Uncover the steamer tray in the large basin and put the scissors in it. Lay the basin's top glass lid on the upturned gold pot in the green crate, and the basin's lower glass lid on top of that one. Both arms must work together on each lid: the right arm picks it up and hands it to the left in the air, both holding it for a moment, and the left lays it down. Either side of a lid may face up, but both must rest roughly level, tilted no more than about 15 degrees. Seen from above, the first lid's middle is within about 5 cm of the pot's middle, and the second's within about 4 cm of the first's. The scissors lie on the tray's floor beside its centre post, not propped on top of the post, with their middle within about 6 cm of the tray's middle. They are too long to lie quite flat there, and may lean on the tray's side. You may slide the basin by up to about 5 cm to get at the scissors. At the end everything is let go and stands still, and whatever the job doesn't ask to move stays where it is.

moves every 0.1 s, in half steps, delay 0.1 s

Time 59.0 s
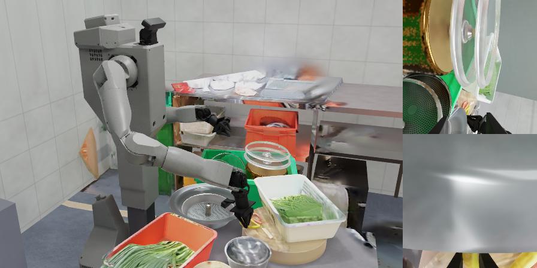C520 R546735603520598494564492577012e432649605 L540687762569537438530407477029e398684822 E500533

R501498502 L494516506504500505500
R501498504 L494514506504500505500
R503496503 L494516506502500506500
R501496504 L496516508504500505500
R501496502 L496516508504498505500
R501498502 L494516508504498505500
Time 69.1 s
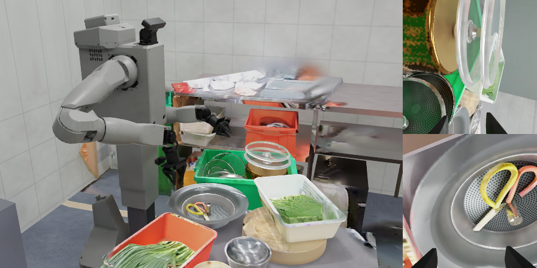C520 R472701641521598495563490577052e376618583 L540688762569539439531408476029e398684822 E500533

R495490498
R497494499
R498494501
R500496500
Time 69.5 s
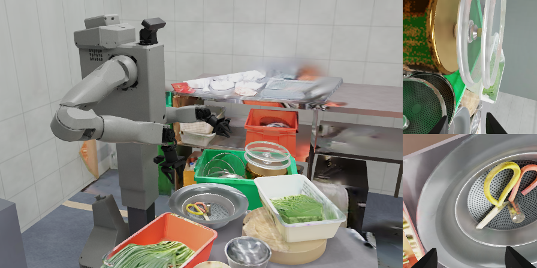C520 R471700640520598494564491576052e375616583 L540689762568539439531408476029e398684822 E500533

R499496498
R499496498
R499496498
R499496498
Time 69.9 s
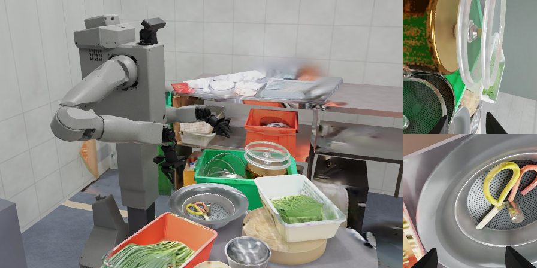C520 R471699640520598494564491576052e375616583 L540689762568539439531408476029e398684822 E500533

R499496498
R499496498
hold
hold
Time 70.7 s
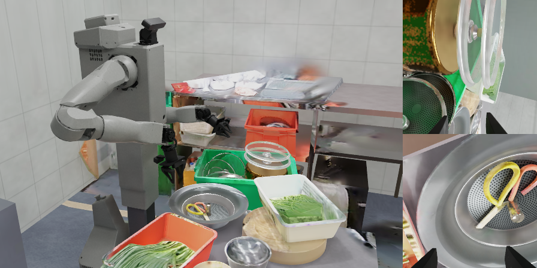C520 R471699640520598494564491576052e375616583 L540689762568539439531408476029e398684822 E500533

done
